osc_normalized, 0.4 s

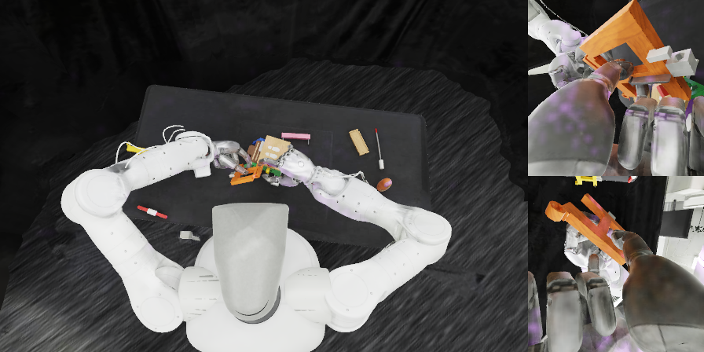R 383 -12 259, 14 83 -54, -65 -33 -69, 32, tips -46 -75 199, -44 -115 199, -24 -78 98, -3 -82 92, 18 -87 80. L 389 41 235, -54 -63 -56, 77 -10 -63, 13, tips -41 82 193, -42 103 194, -25 75 101, -5 78 96, 15 80 86. Camera 42 -27 1288, 30 1 -96, 2 -100 -1

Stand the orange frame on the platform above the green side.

[0.008, 0.042, -0.026, -0.017, -0.014, -0.012, 0.28, 0.000, 0.000, 0.000, 0.000, 0.000, 0.000, 0.000, 0.000, 0.000, 0.000, 0.000, 0.000, 0.000, 0.000, 0.000, 0.002, -0.002, 0.001, 0.000, 0.000, 0.000, 1.00, 0.000, 0.000, 0.000, 0.000, 0.000, 0.000, 0.000, 0.000, 0.000, 0.000, 0.000, 0.000, 0.000, 0.000, 0.000]
